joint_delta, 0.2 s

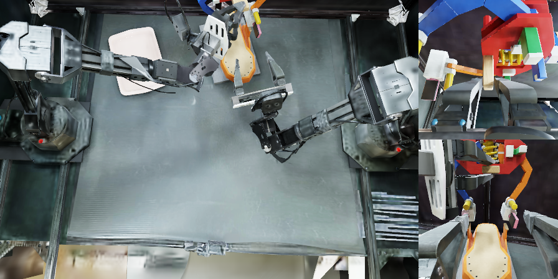R joints 10 23 34 -103 102 143, 143 -84 201, 92 25 29, 25 -97 7, 69. L joints 8 16 12 111 58 143, 244 -50 264, 87 -49 1, 0 2 100, 14. Camera -284 22 937, 28 0 -96, 2 -100 1

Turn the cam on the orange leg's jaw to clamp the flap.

R500500500500500500501 L497502512504504494486
